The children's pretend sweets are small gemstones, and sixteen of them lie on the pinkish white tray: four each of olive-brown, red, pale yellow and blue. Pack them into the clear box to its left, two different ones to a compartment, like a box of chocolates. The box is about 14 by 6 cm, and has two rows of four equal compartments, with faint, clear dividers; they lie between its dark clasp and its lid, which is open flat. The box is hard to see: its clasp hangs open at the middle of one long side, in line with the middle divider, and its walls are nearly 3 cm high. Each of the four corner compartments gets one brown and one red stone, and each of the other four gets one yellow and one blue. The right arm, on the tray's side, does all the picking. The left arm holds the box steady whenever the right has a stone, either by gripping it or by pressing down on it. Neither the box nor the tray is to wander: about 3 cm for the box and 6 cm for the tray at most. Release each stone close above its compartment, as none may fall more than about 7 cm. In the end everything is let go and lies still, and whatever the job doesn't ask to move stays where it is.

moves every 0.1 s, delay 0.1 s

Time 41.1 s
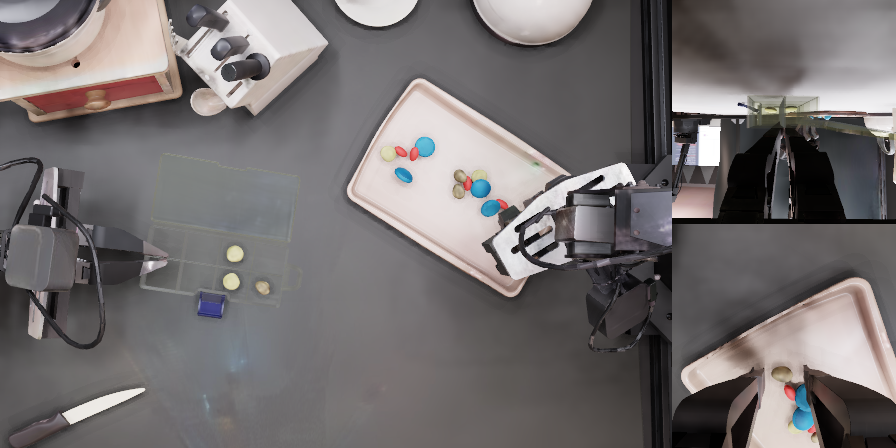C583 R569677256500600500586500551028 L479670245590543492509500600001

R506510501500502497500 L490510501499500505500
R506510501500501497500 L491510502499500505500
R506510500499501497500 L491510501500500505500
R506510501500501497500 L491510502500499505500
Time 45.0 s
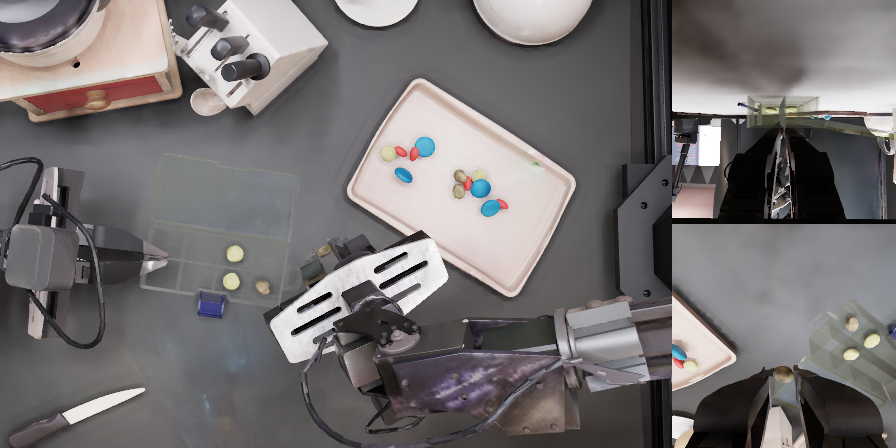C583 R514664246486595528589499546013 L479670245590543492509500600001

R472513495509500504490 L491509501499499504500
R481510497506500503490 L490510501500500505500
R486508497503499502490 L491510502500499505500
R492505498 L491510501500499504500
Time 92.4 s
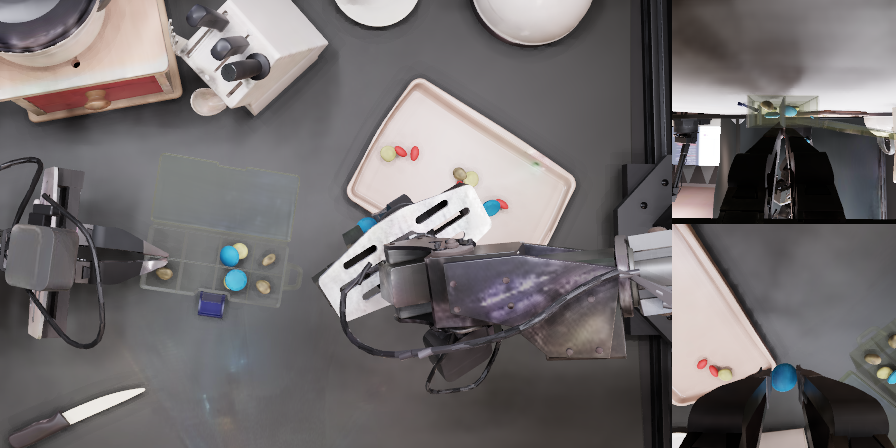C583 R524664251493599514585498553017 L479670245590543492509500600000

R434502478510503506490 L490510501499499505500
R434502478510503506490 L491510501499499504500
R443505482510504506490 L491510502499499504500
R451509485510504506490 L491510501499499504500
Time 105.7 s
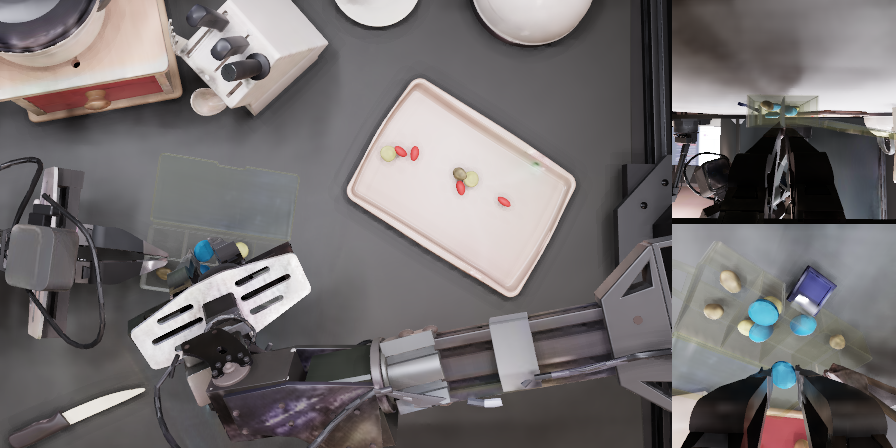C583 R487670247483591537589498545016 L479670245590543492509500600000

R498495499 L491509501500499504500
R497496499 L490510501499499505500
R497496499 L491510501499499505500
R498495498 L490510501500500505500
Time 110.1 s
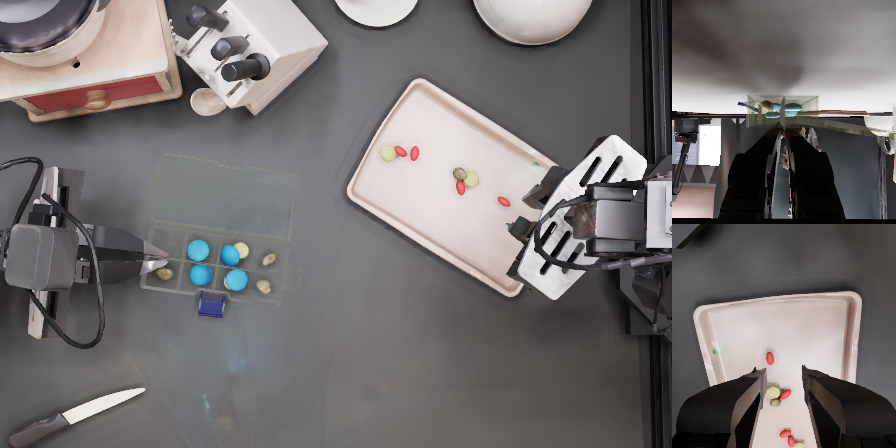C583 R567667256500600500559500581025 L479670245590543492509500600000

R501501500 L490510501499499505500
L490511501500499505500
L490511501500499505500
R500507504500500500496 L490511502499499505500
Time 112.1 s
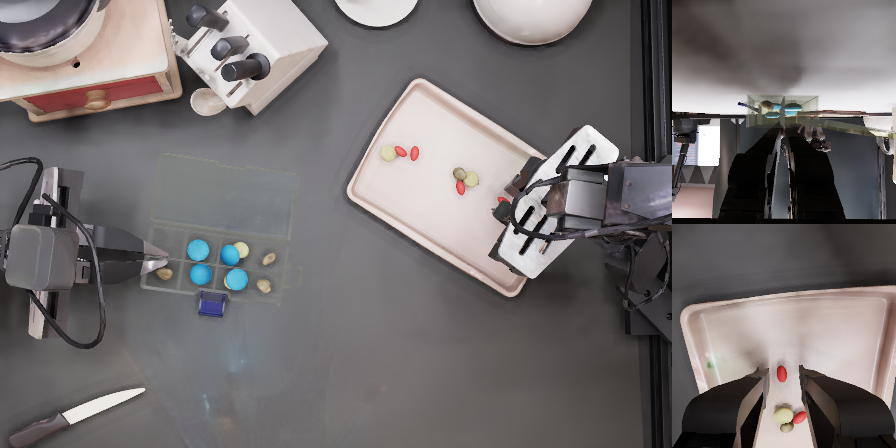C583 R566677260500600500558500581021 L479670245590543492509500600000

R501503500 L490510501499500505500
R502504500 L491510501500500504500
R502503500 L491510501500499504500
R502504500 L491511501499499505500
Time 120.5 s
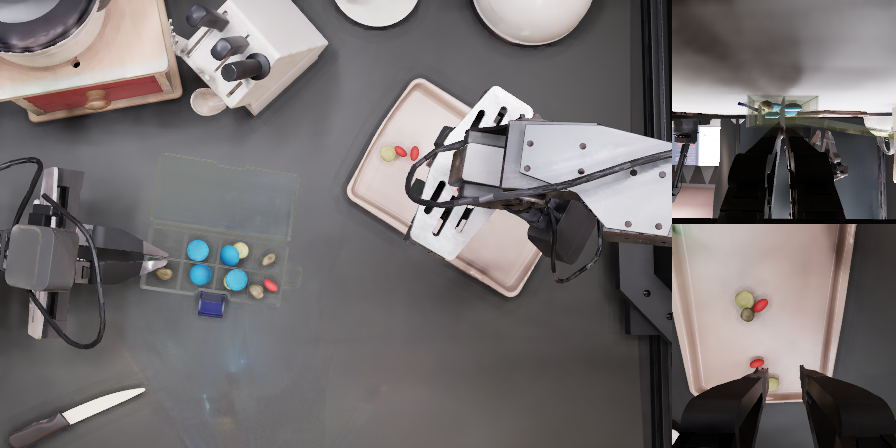C583 R543666265501600500549500587024 L479670245590543492509500600000

R500516522 L491510501499500504500
R500522518 L490511501499500505500
R500524512 L490510501500499505500
R501521505 L490510501500499505500
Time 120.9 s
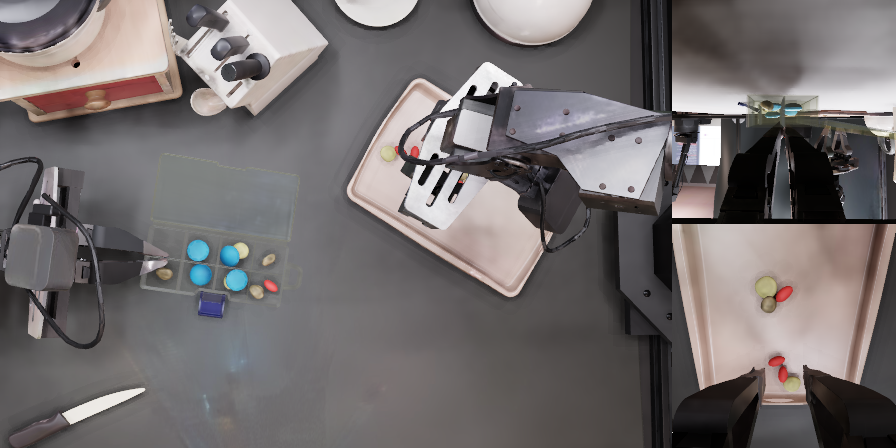C583 R542672271501600500549500587027 L479670245590543492509500600000

R500517502 L490511501499499505500
R501512501 L490511501499499505500
R501510500 L490511502499499505500
R501506500 L491510501500499505500
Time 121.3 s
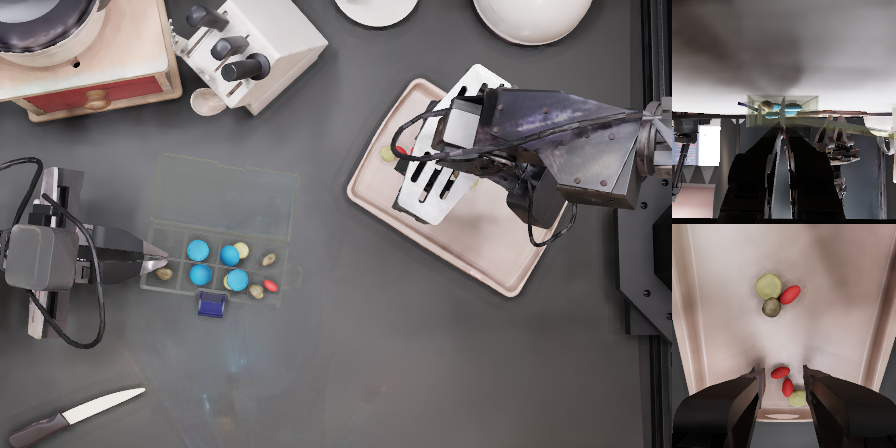C583 R542677272500600500549500587027 L479670245590543492509500600000

R501504500 L491510501500499504500
R501504500 L491510501499500504500
R501504500 L490511502499500505500
R501504500 L490510501500500505500
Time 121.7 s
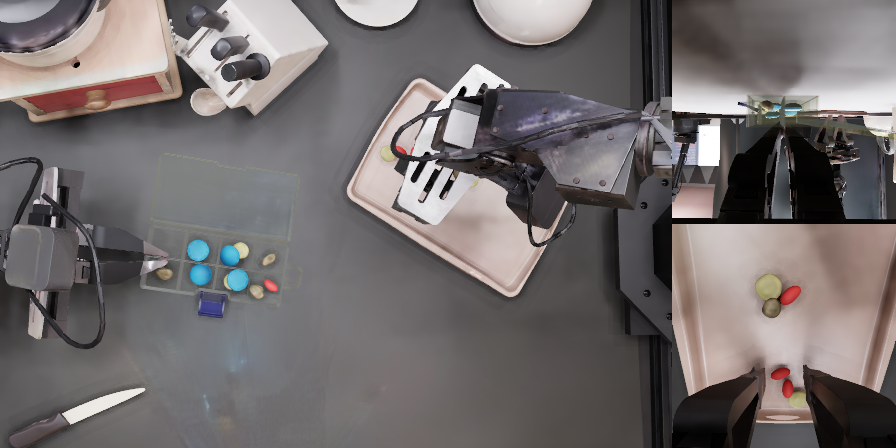C583 R542677272500600500549500587027 L479670245590543492509500600000

R501504500 L491510501500499505500
R501504500 L491510501500499505500
R501504500 L491510502499499504500
R501504500 L491510502500499504500
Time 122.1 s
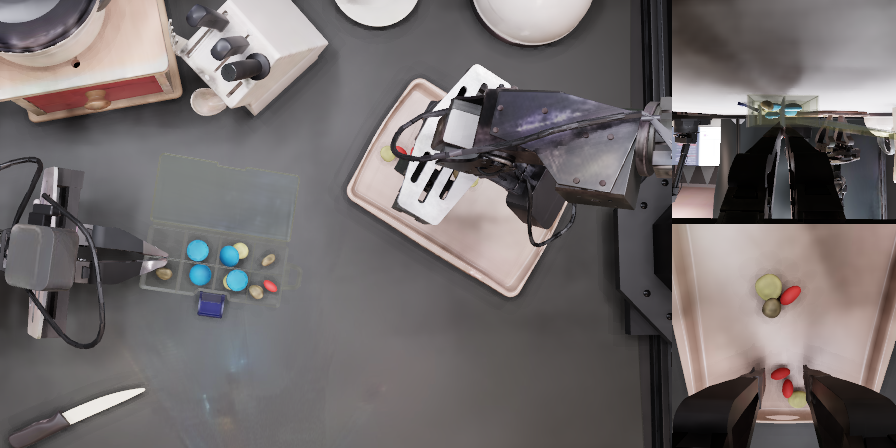C583 R542677272500600500549500587027 L479670245590543492509500600000

R501504500 L491510502500499504500
R501504500 L490511501499499505500
R501504500 L491510502500499504500
R501504500 L491510502500499504500
R501504500500501500473 L490510502500499505500
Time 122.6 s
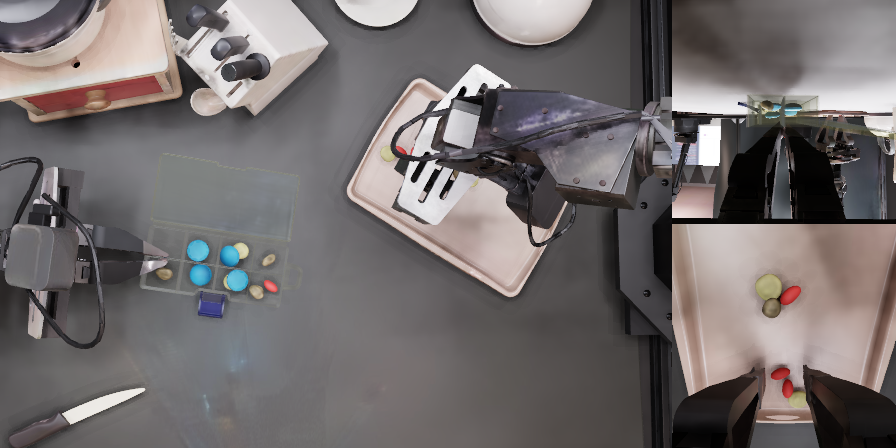C583 R542677272500600500549500587027 L479670245590543492509500600000

R501504500500501500473 L490510501499499505500
R502504501500500500485 L491510501500499505500
R503504502500500499489 L490511501500499505500
R503504502500500499489 L490511501500499505500
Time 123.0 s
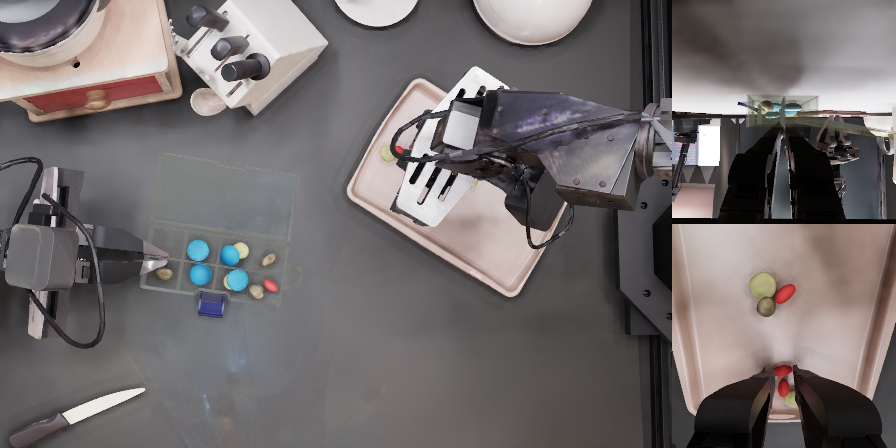C583 R542677271499600500549501587012 L479670245590543492509500600000

R503504502500500499489 L490511501499500505500
R503495501 L491511501500500505500
R503487502 L490511500500500505500
R498474498501502500490 L491510501499499504500
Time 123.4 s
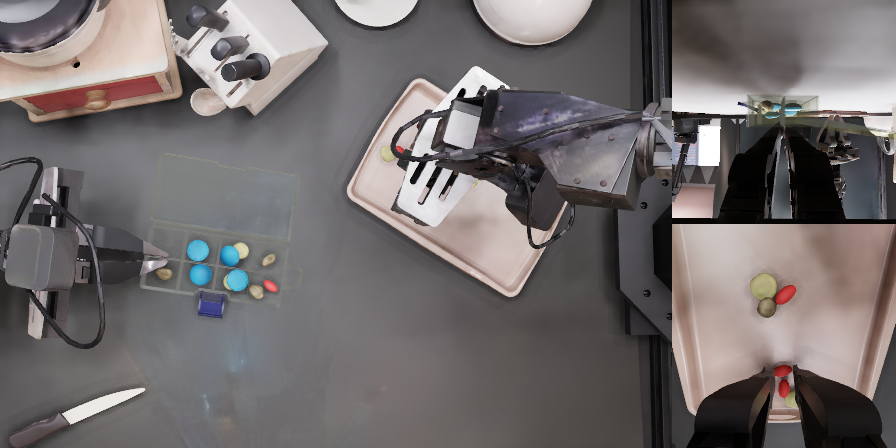C583 R542677271500600499549501587013 L479670245590543492509500600000

R490463496502504502490 L490511502499499505500
R472463483505508506490 L491510502500499504500
R457467470508511508490 L490510501500500505500
R446477460510512510490 L490510502499499505500
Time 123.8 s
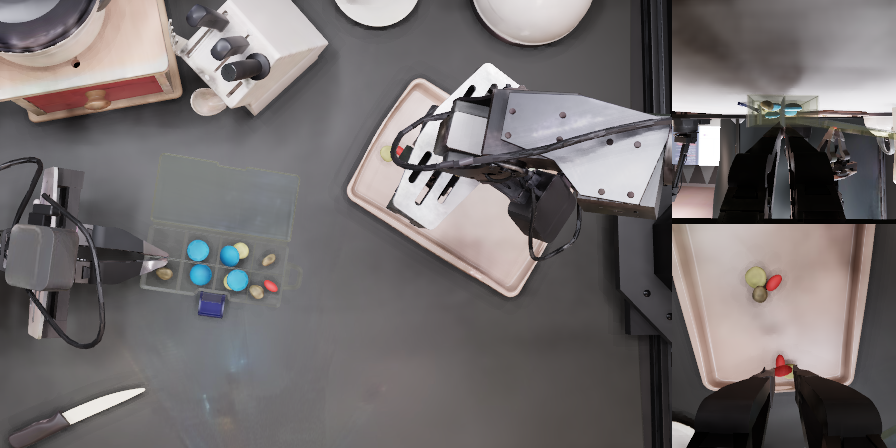C583 R538667269498600503557499582013 L479670245590543492509500600000

R443487457511513510490 L490511501499499505500
R442493458511515510490 L491510501500500504500
R441493458511516511490 L491510501500499504500
R448496463512516511490 L491510501499499504500
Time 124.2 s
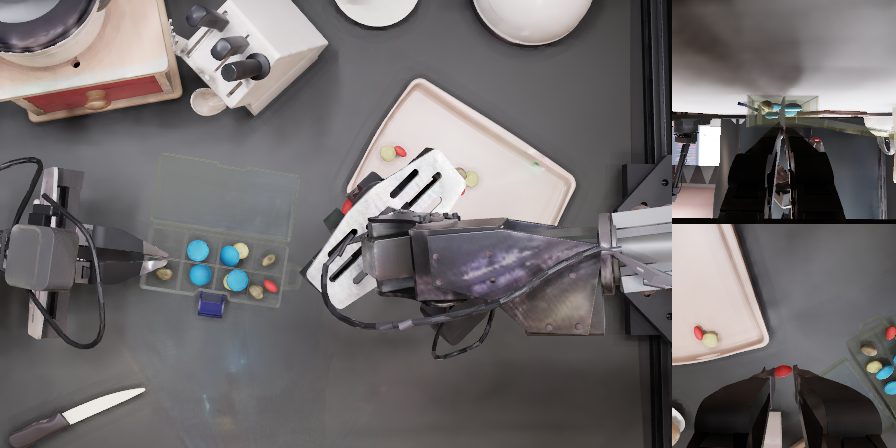C583 R519663256490598517574496568013 L479670245590543492509500600000

R455500467512515511490 L491510501499499504500
R468504477510513510490 L491509501500500504500
R477506483509512509490 L490510501500499505500
R483504489506508507490 L491510501500499505500
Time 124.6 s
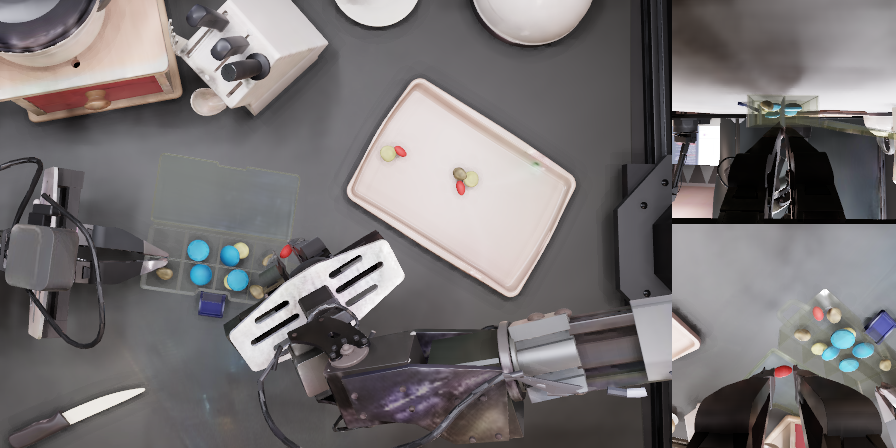C583 R506666246485593532586497551013 L479670245590543492509500600000

R486501491504504505490 L491510501500500505500
R491499493502501503490 L490511501500500505500
R493495494 L491510502499499505500
R495494495 L490511501499500505500
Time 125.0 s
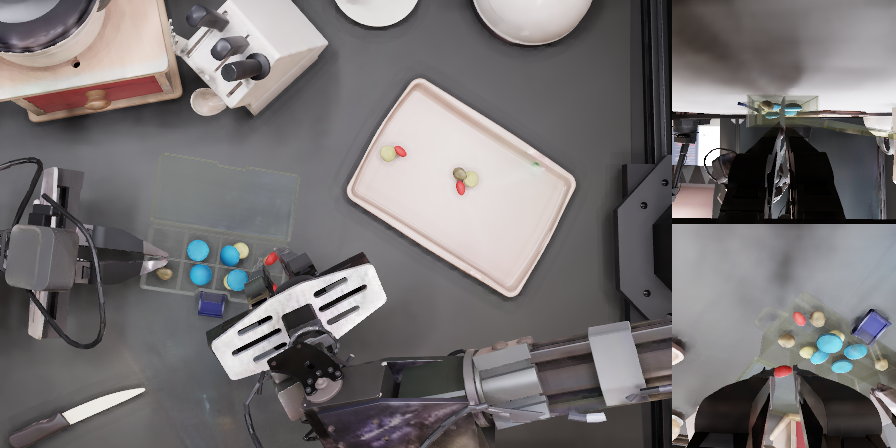C583 R504668245484591538589497545013 L479670245590543492509500600000

R495493494 L490511501500500505500
R495493495 L490511501500500505500
R496493494 L490511501500499505500
R496494495 L491510502499499504500
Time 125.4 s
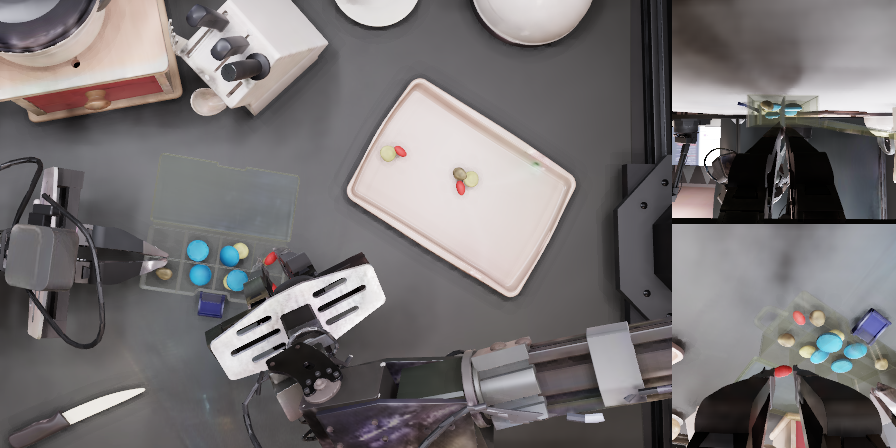C583 R503668245484591538589497545013 L479670245590543492509500600000

R496493495 L491510501499499504500
R496494495 L491510502499499504500
R495494495 L491509501500499504500
R496493495 L490510501500499505500
R496494495 L490510501499499505500
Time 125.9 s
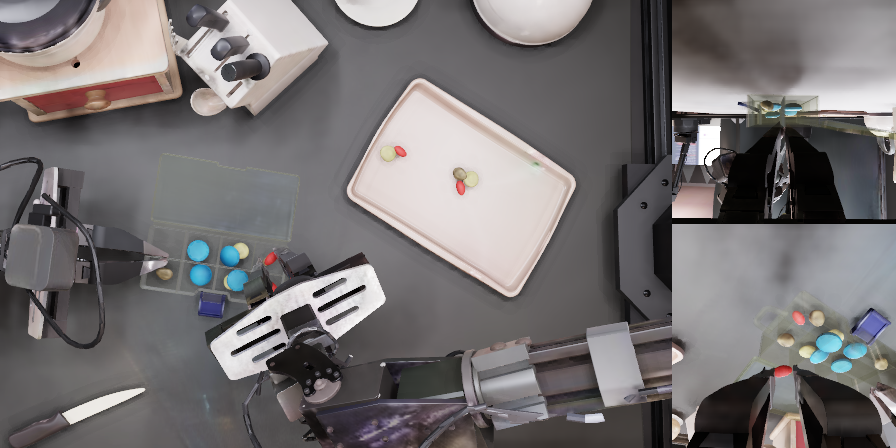C583 R503668245484591538589497545012 L479670245590543492509500600000

R496494495 L490511501499500505500
R496493495 L491510501500500504500
R496494494 L490511501500500505500
R496494495 L491510501499499504500
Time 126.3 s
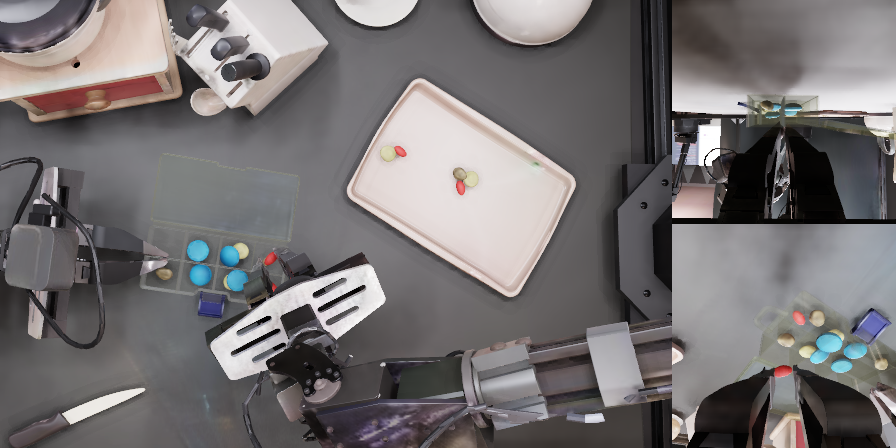C583 R503668245484591538589497545012 L479670245590543492509500600000

R496494495 L490511501499499505500
R496494494 L491510501500499504500
R496494495 L490510502500499505500
R496494496 L491509502500499504500
R496495496 L490511501499500505500
R496495496 L490511501499499505500
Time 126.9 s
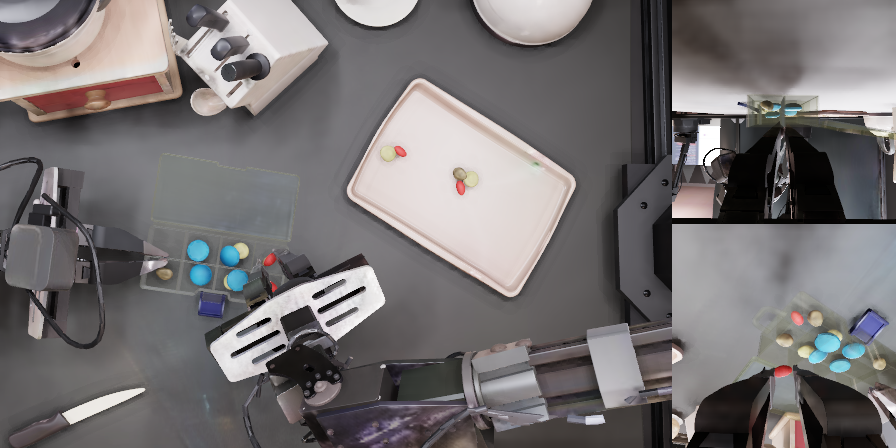C583 R503668245484591538589497545012 L479670245590543492509500600000

R497494496 L490511501500500505500
R497495496 L490511501500499505500
R497495496 L490511502499499505500
R497495496500499502514 L491510502499499505500
R497495496500499502514 L491510502500499505500
R497495497500499502512 L490511501500499505500
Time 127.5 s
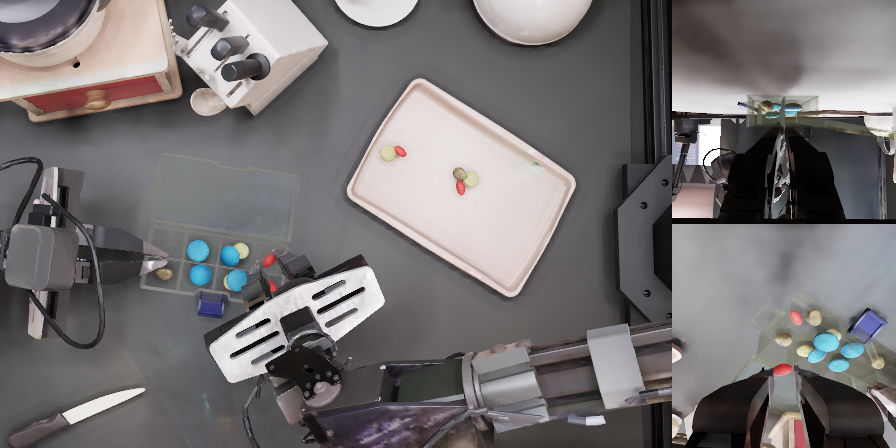C583 R503668245483591538589497545019 L479670245590543492509500600000

R497495496 L490511502499499505500
R498495497 L490511502499499505500
R498496497 L491510501500499504500
R498496497 L490511501500499505500
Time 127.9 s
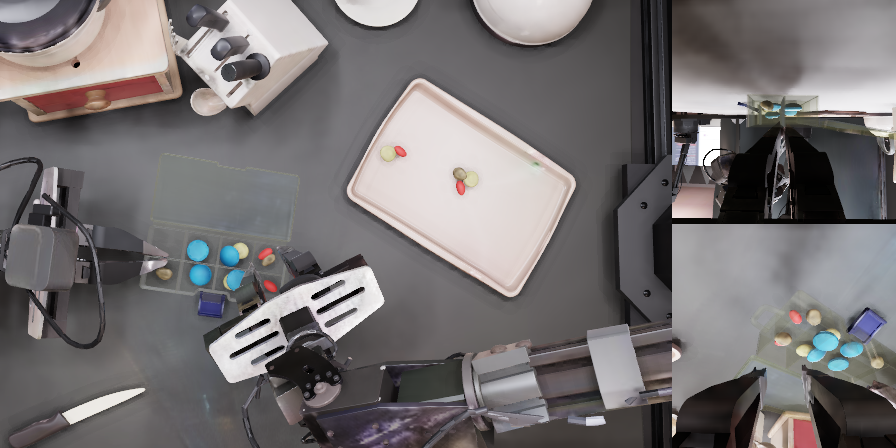C583 R503668245483591538589498546025 L479670245590543492509500600000

R509493500499499501500 L491510501499499504500
R519490502498498500500 L490511502499500505500
R534485507495497499500 L491510502499500504500
R543484512493495497500 L491510501500500504500
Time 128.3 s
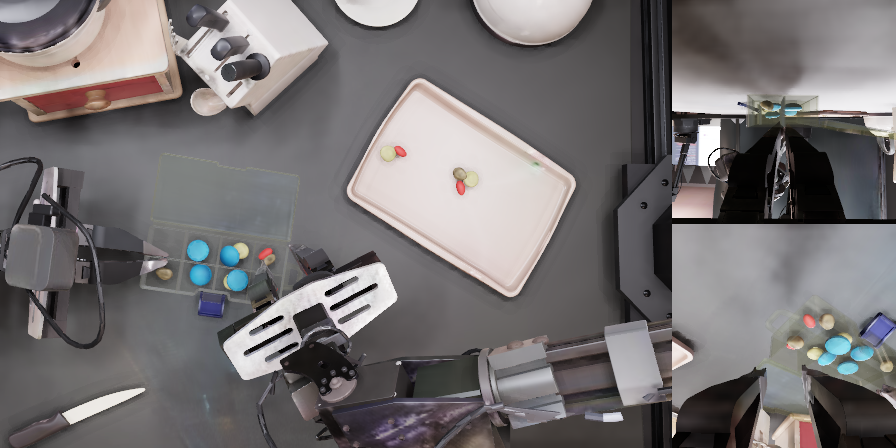C583 R507668245484592537588497547025 L479670245590543492509500600000

R553488517491494496500 L491510501500499505500
R560495521489494495500 L491510501500499505500
R565501522488494494500 L490511502499499505500
R566503521488494494500 L491511502500499505500
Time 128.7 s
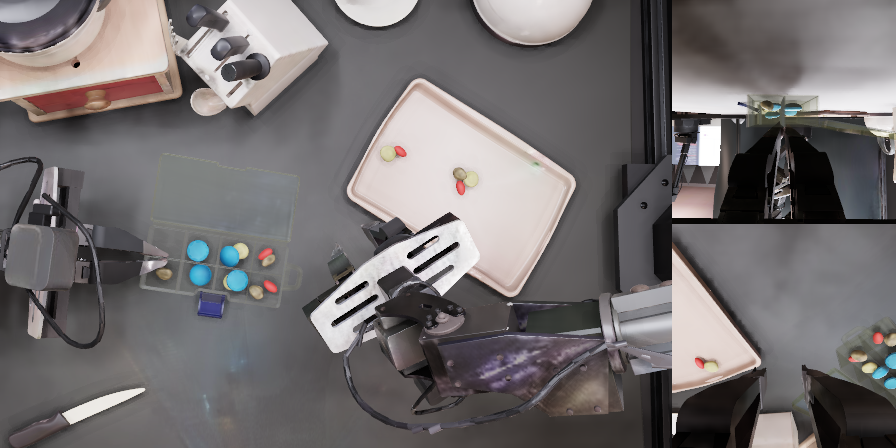C583 R526665250488596525583496555025 L479670245590543492509500600000

R560507518488494493500 L490511501500499505500
R554510516488494493500 L491510501499499504500
R541510511489495493500 L490511502499499505500
R532510508489495493500 L490510501500499505500
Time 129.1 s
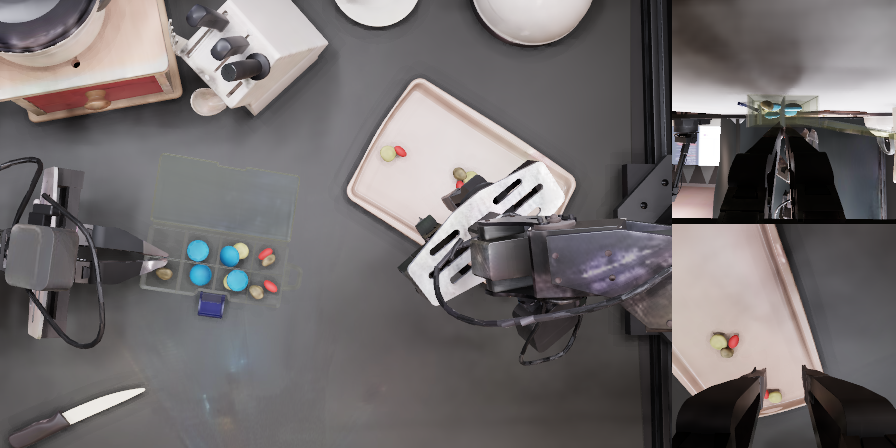C583 R546667257494599511577498563025 L479670245590543492509500600000

R522508505492496494500 L490510501500499505500
R517507504493498495500 L490511501500500505500
R510504502496499498500 L491510501500500504500
R506502500 L491510501499499504500
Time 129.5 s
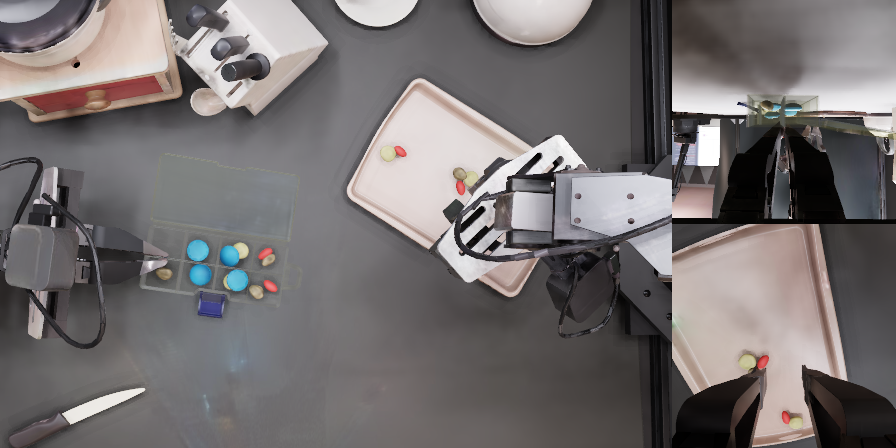C583 R553669258500600501574499568025 L479670245590543492509500600000

R504501499 L491510502499499504500
R502501500 L491510501500500504500
R502502500 L491509501500500504500
R502501500 L491509501500499504500
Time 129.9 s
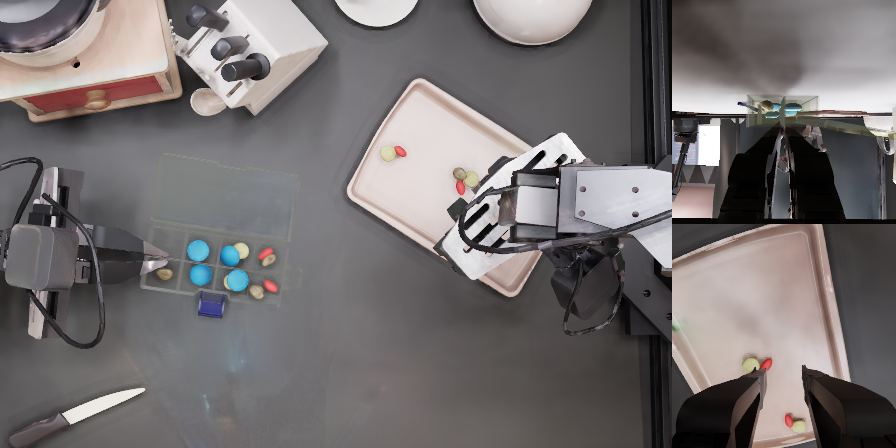C583 R554669258500600500574500568025 L479670245590543492509500600000

R503502500 L490510501500499505500
R502501500 L491510502500499505500
R503502500 L491510501500500505500
R502501500 L490511502499500505500
R502501500 L491510501500500504500
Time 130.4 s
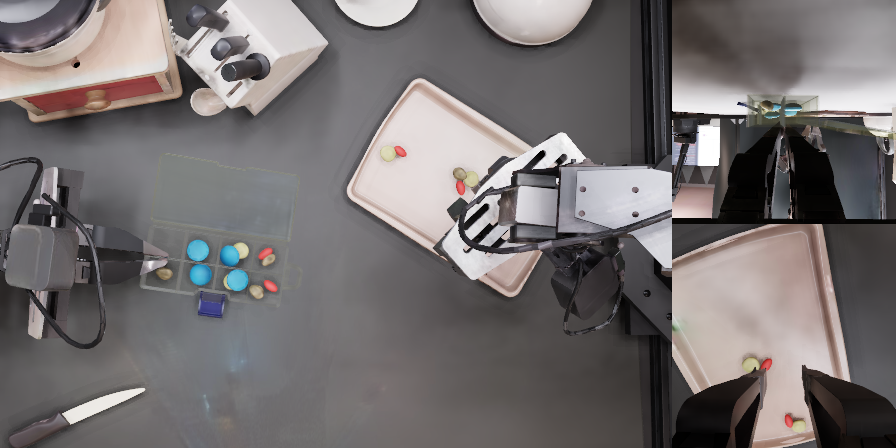C583 R554669258500600500574500568025 L479670245590543492509500600000

R503502500 L491510501500499504500
R502501500 L491510501499499504500
R502501500 L491510501499499504500
R502501500 L491509501500499504500
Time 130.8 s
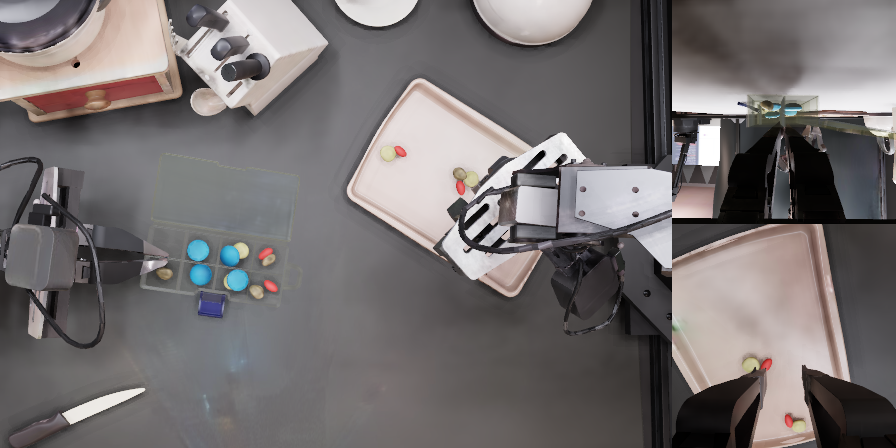C583 R554669258500600500574500568025 L479670245590543492509500600000

R503502500 L490510501500499505500
R502501500 L490510501500500505500
R503501500 L490511502500500505500
R503502500 L490511501499500505500
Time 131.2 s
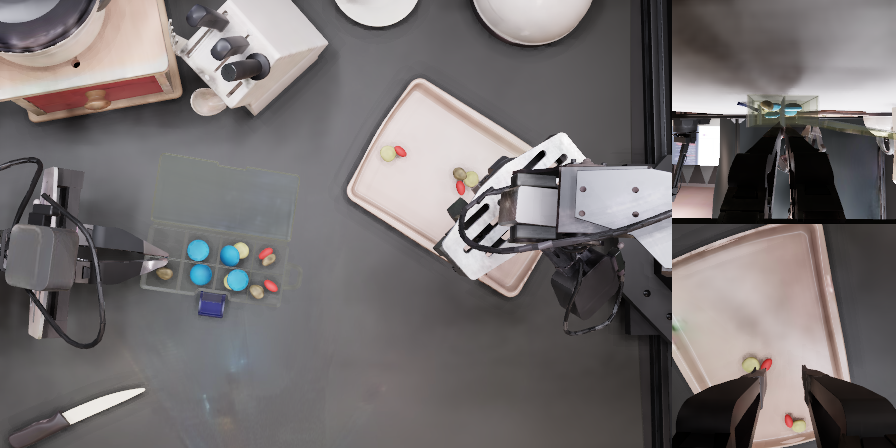C583 R554669258500600500574500568025 L479670245590543492509500600000

R503502500 L490511501499499505500
R502502500 L490511501500499505500
R502502500 L490510501500499505500
R502503506 L491511502499499505500
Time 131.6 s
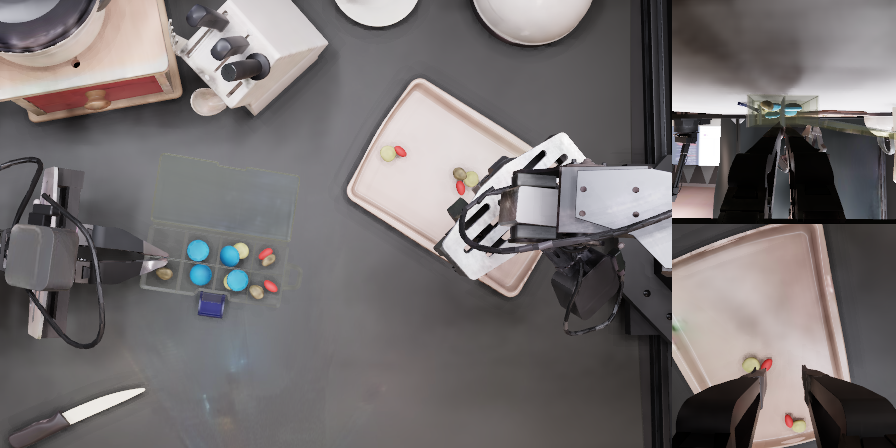C583 R554669258500600500574500568025 L479670245590543492509500600000

R502505511 L490511502499499505500
R503508520 L491510502499499504500
R504511525500502498500 L491510501500500504500
R503517521 L490510501500500505500
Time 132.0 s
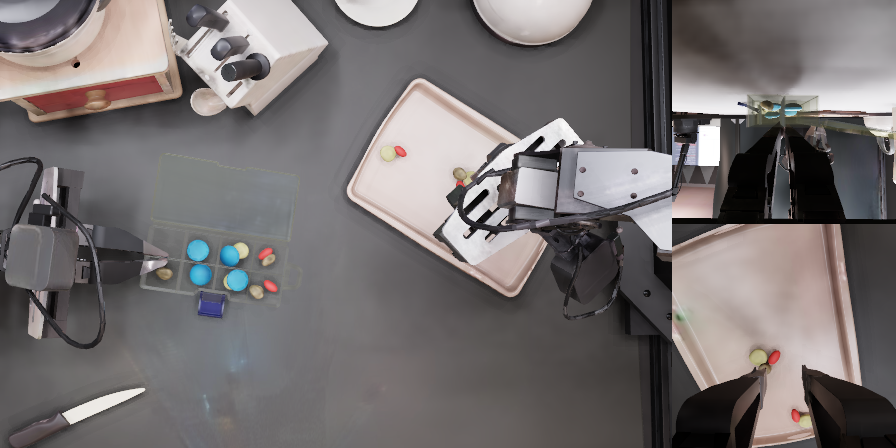C583 R554670263499600500573500568025 L479670245590543492509500600000

R502521515 L491510501499500504500
R503521507 L490511501499499505500
R504518503 L491510501499499504500
R503514500 L491510502500499505500
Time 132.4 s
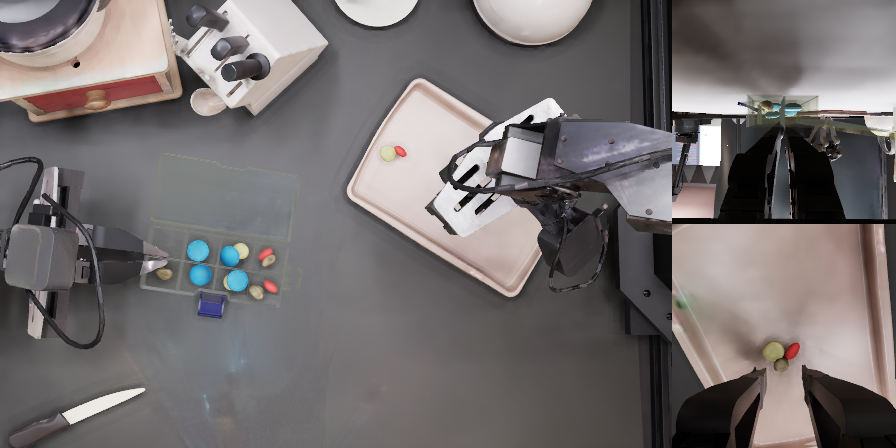C583 R553676268500600500574500567025 L479670245590543492509500600000

R504512500 L491510501500499505500
R504509500 L490511501499499505500
R503507501 L491510502499499504500
R504507500 L491510502499499504500
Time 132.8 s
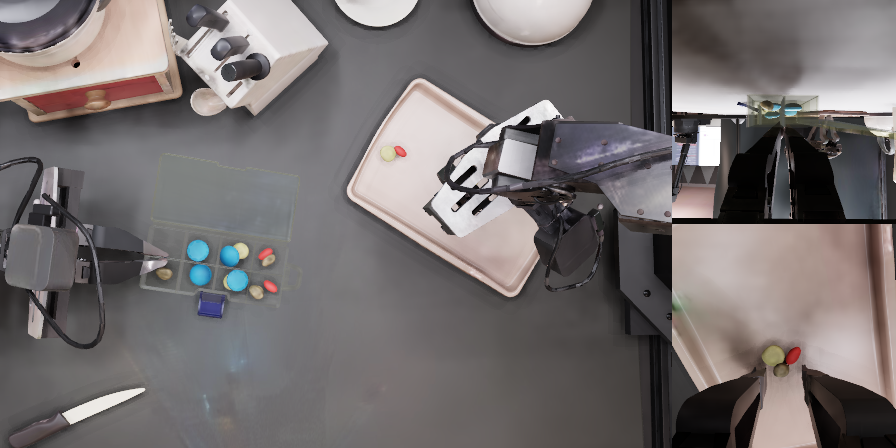C583 R553677268499600500574500567025 L479670245590543492509500600000

R504507500 L490510501500499505500
R503507500 L491510501500499505500
R503507500 L491510501499499505500
R503507500 L490511502499499505500
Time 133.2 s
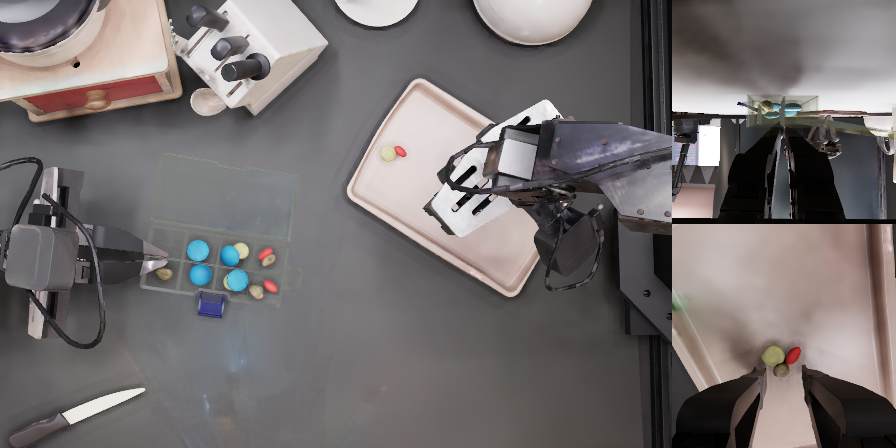C583 R553677268499600500574500567025 L479670245590543492509500600000

R503507500 L491510501499499504500
R504507500 L491510501500500504500
R504507500 L491510501500500504500
R504507500 L491509501499499504500
R503507500 L491509501499499504500
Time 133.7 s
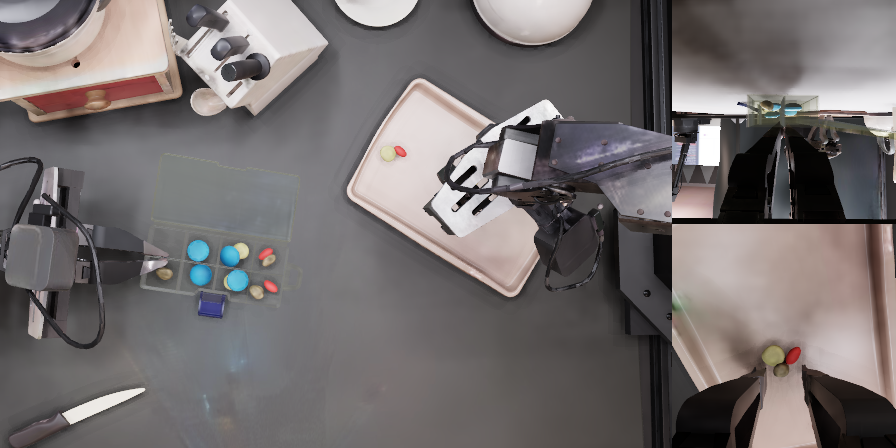C583 R553677268499600500574500567025 L479670245590543492509500600000

R503507500 L490510501499499505500
R503507500 L490510502500499505500
R504507500 L490511501500499505500
R503507500 L490511502499499505500
R504507500 L490510501499500504500
R503507500 L491510501500499505500
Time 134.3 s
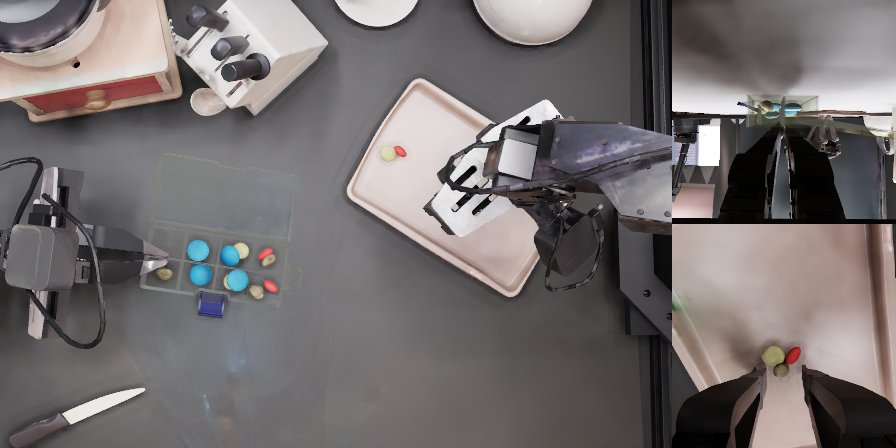C583 R553677268499600500574500567025 L479670245590543492509500600000

R503507500 L491510501500500505500
R504507500 L491510501499499505500
R504507500 L490511501499499505500
R504507500 L491511501500499504500
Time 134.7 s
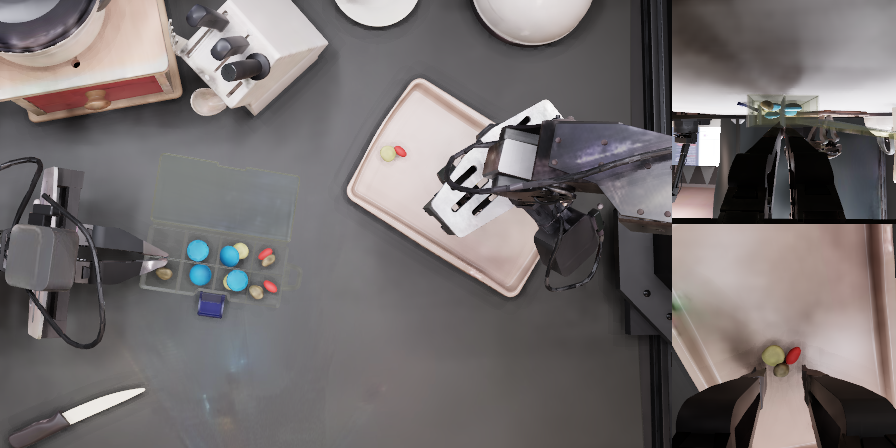C583 R553677268499600500574500567025 L479670245590543492509500600000

R504507500499500498475 L491510502499499504500
R504507500499500498475 L491510502499499504500
R506507502500500497487 L491510502499499504500
R507507503500501497491 L490510501500500505500
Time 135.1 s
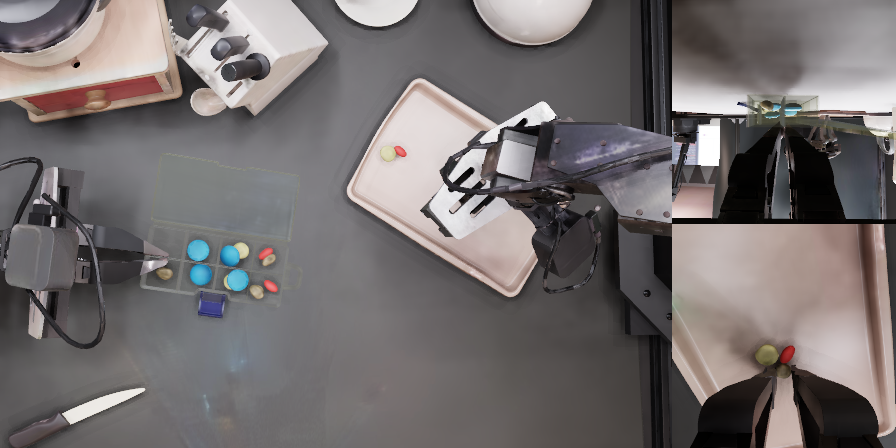C583 R552677267498600500574502567010 L479670245590543492509500600000

R507507502500501497491 L490510501500500505500
R507507503500501497491 L491510501500500505500
R507498502500500497491 L490510501499499505500
R507490502500500497491 L490511502499499505500
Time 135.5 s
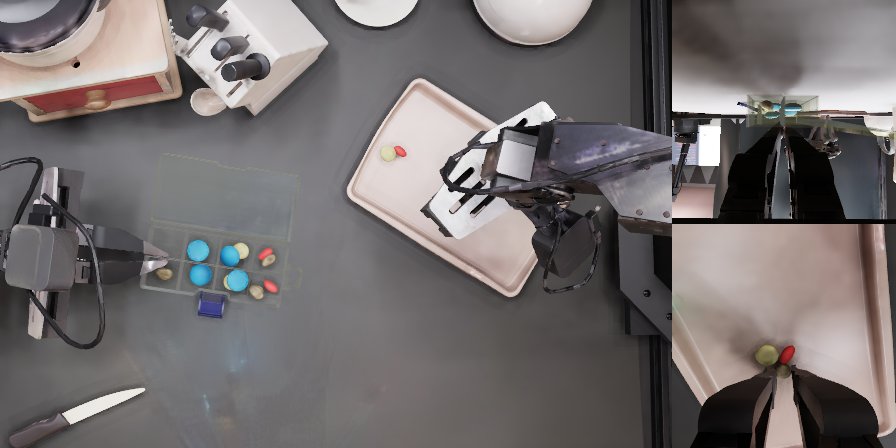C583 R553677267498600500574502567010 L479670245590543492509500600000

R500477500500501497491 L490511501499499505500
R487466498 L491510501500500504500
R465464492502502502491 L491510501500499504500
R450466486505502503491 L491510501499499504500
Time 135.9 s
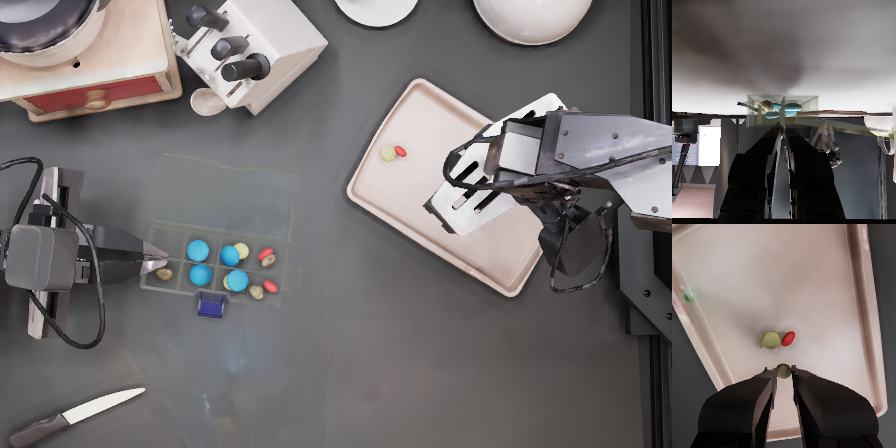C583 R551670267501600500575499566010 L479670245590543492509500600000

R437478481507503505491 L490510501499499505500
R433490479508504505491 L490510501499500505500
R430497480509504506491 L490511501500500505500
R429497480509505506491 L490511501500500505500
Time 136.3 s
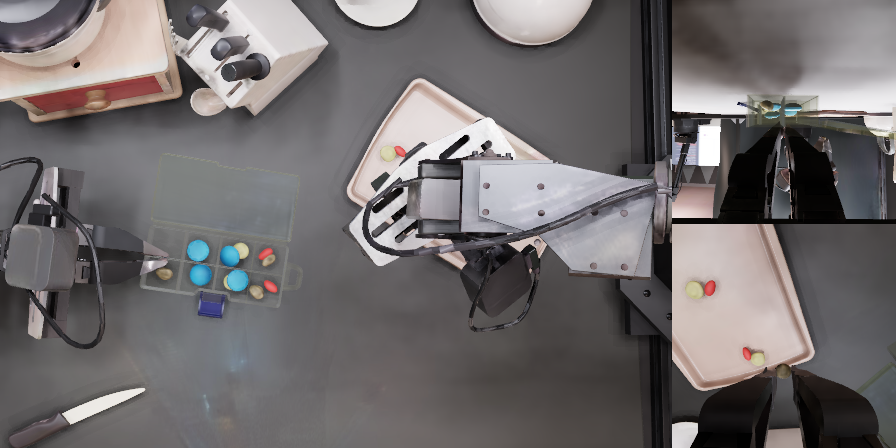C583 R530663262496600508579498561010 L479670245590543492509500600000

R429496480510505507491 L490511501500499505500
R429496480510505508491 L490511501499499505500
R429496479510505508491 L491510502499499504500
R429495479510505508491 L491510502499499505500
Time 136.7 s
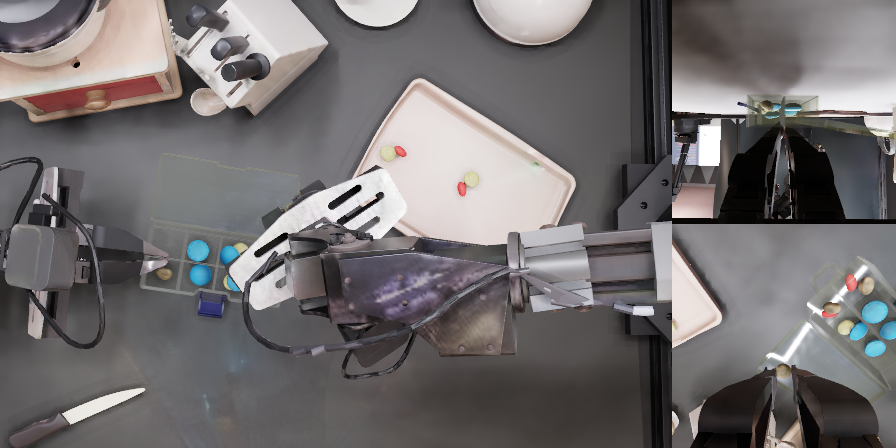C583 R505663256490597520584497555010 L479670245590543492509500600000

R438499481510505507491 L491510501500499504500
R447502484509505507491 L490510501500499505500
R461503488508505507491 L490510501499499505500
R471504491507504507491 L490511502499499505500
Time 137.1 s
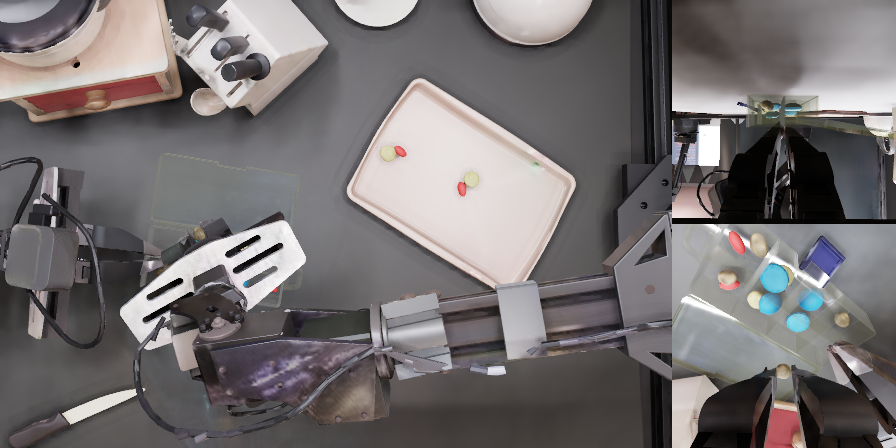C583 R485665251486594532588497548010 L479670245590543492509500600000

R480502493505502505491 L491510502499499504500
R485499494502500503491 L491510501500500504500
R490496496 L491510500500500504500
R493493496 L490510501499499505500
